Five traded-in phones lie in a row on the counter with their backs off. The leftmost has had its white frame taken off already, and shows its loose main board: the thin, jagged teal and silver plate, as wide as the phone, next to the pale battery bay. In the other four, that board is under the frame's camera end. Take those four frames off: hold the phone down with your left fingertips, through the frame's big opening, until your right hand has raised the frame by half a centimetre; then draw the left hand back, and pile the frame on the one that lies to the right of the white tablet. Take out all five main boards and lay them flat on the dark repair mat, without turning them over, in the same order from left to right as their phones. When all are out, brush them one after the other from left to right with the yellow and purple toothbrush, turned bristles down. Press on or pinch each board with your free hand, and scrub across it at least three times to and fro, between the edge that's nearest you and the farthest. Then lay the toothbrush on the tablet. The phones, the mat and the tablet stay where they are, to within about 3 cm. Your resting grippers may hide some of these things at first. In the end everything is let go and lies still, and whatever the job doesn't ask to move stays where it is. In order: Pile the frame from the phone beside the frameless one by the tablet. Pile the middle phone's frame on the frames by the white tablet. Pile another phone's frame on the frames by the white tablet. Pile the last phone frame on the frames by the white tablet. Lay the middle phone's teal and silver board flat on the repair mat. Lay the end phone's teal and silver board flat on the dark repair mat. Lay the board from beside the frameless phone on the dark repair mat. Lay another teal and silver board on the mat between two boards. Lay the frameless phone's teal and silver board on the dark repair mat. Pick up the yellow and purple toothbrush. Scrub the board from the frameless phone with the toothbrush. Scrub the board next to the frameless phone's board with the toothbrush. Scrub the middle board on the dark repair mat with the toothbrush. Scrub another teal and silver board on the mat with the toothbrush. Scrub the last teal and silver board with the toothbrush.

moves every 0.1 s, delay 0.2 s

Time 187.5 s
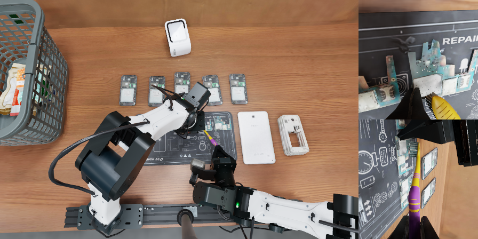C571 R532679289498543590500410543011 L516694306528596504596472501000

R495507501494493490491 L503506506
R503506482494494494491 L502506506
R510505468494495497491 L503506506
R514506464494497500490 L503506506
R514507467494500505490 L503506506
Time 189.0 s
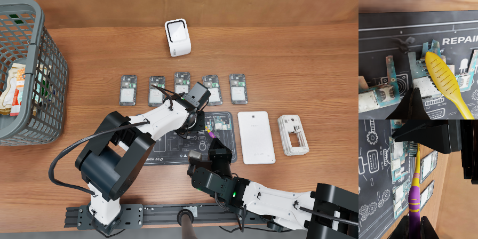C571 R532679292501544590492410544011 L516694306528596504596472501000

R513506467495499503491 L503506506
R509506477496502508490 L502506506
R498505499496502509490 L502506506
R488502515497502508490 L502506506
R483502528497500501490 L502506506
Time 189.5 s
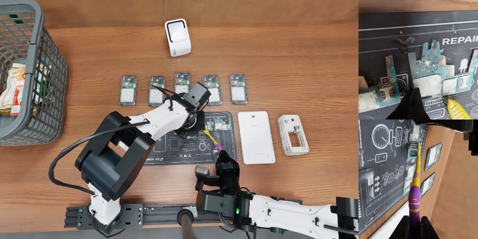C571 R536679282499544590489411544011 L516694306528596504596472501000

R484504535498498493490 L502506506
R485490525499496492490 L506488510504498499500
R485474514500496495490 L509469513506498497500
R487460507 L511459513506498497500
R491453506502501505491 L514449512506498497500
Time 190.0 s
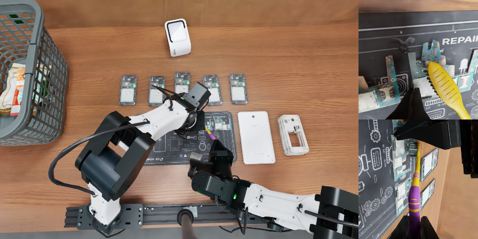C571 R532678292500545589492411545011 L516694306528596504596472501000

R508467501501509503491 L532454512506498496500
R519480497500516503491 L547464512505498496500
R526490496502522506491 L554485510503498498500
R524493496505524510491 L551507506500496501500
R512496499506519512491 L533518504499495502500
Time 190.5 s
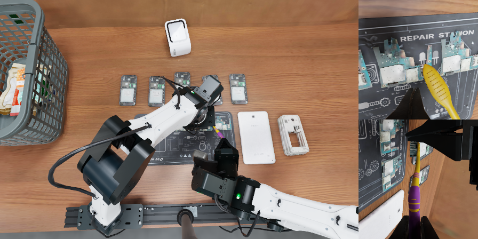C571 R540671290515547587488414549011 L529684308530595506595470498000

R502498502507513514491 L520515506501495501500
R495499504506507512491 L511507509502495499500
R494502503504504508491 L509502513504496497500
R495503503502502504491 L507505511504497498500
R497504502 L506512509503497498500
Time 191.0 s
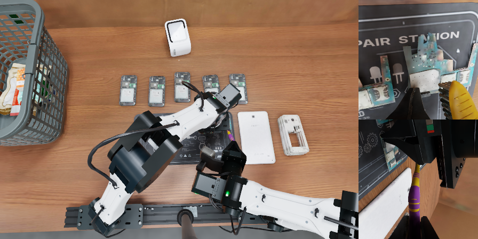C571 R545673289525545586503411546011 L536694306526596502597474500000

R497503501 L502512506501497500500
R497502501 L501511504
R497501501 L501511504
R497501500 L501511504
R496500500 L500511504
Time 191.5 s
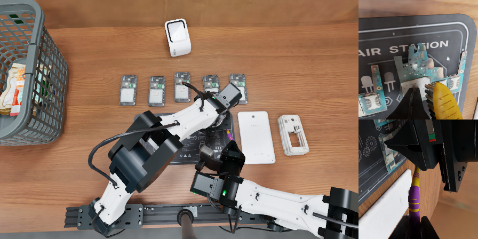C571 R545674289526543586503410544011 L537694308528596505596472500000

R496500500 L501511504
R496500500 L500511504
R496500500 L500511504
R501507504497497502490 L500511504
R505514507494495502490 L500512503
R505516504493494499490 L500512503
R503517500493494495490 L500512503
R511515481491495494490 L500512503
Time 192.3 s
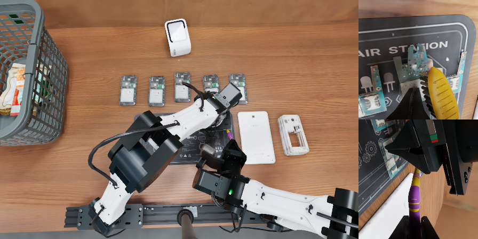C571 R545677291522544587508410544011 L537694308529596505596471500000

R520513464489497495490 L500512503
R518506466493500500490 L498513502500498502500
R512506474496503508491 L497512501499498503500
R500506496498504510491 L496512501499498503500
R491505513498504509490 L496512501499498503500
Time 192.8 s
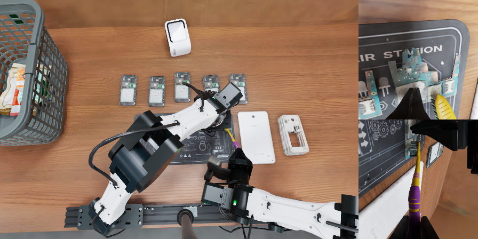C571 R551678282522546586495413549011 L538694308530595506595470500000

R486504527497502502491 L496512500499498503500
R485502534496498495490 L497512500499498503500
R487504525495495491490 L497512500499498503500
R491505514493493488490 L496512501499498503500
R500506493492494491490 L496512501499498503500
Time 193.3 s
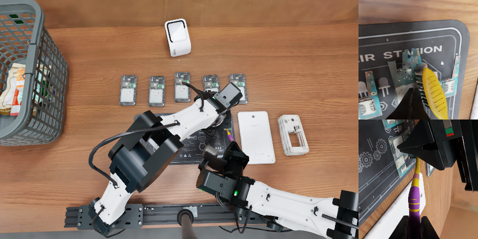C571 R546679292521547585510412546011 L538694309530595506595470500000

R509506478492496494491 L496512501499498503500
R516506466493498498491 L496512500499498503500
R519507461495501504491 L497512500499498503500
R512507474497503508491 L497512500499498503500
R505507489498505512491 L496512500499498503500
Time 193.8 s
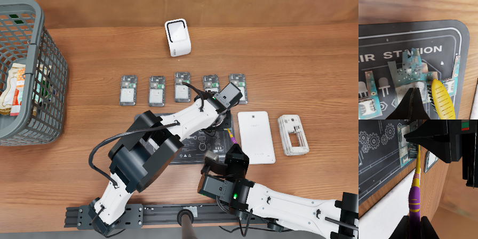C571 R550678284522546586492413549011 L538694309530595506595470500000

R495506510498505509491 L496512501499498503500
R488505524498502503491 L496512501499498503500
R487503531497499496491 L496512501499498503500
R486502532496496490490 L496512500499498503500
R493505515493494488490 L496512500499498503500
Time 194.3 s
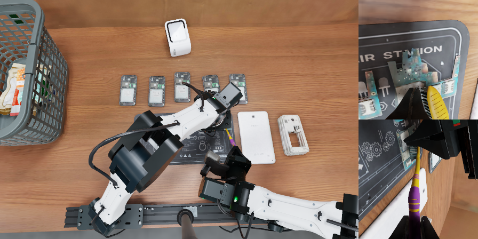C571 R546679289520548585512412546011 L538694309530595506595470500000

R498507499491493490490 L496512500499498503500
R508507480492495494490 L496512500499498503500
R516506466493497497491 L496512500499498503500
R518507463494500501491 L496512500499498503500
R518508467496504506491 L496512500499498503500
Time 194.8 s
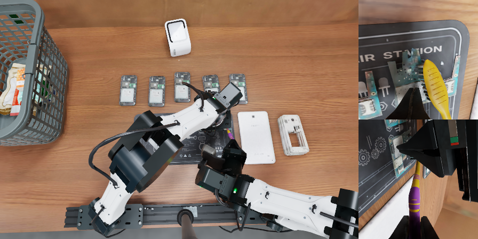C571 R548678288522547585497413549011 L538694309530595506595470500000

R507507487498505509491 L496512500499498503500
R497505504499505511491 L496512500499498503500
R489505521498503505491 L496512501499498503500
R487504532497500498491 L496512501499498503500
R490504530496497491490 L496512500499498503500
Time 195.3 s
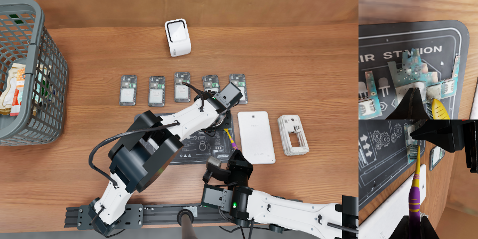C571 R547679285519549585509413548011 L538694309530595506595470500000

R491505523494494487490 L496512500499498503500
R499507502493494488490 L496512500499498503500
R506508485491495491490 L496512500499498503500
R514507470492497496490 L496512500499498503500
R518507461494499501491 L496512500499498503500
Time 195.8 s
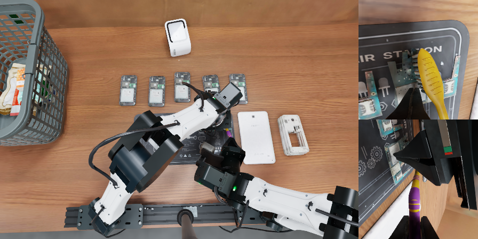C571 R546679292523546586502412547011 L538694309530595506595470500000

R514507468496502506491 L496512500499498503500
R511507478497505510491 L496512500499498503500
R500506500498505510491 L496512500499498503500
R491505517498504507491 L496512500499498503500
R486504529 L496512500499498503500
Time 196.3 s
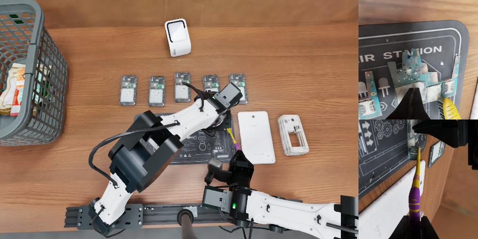C571 R550678282521547586500412548011 L538694309530595506595470500000

R488503534496497492491 L496512500499498503500
R492503522496495489490 L496512500499498503500
R497503509495494488490 L496512500499498503500
R498503502495495491490 L496512500499498503500
R499504501495497495490 L496512501499498503500
